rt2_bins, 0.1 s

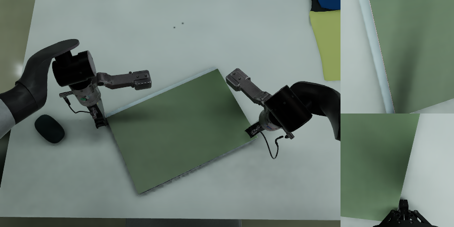R 401 -196 17, 16 3 -99, 61 -79 8, 0. L 409 231 18, -16 -5 -99, -94 -29 17, 0. Camera 138 4 864, 33 4 -94, 3 -100 -4

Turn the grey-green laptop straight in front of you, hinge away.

0 125 128 128 128 128 129 255 129 128 128 128 128 129 255
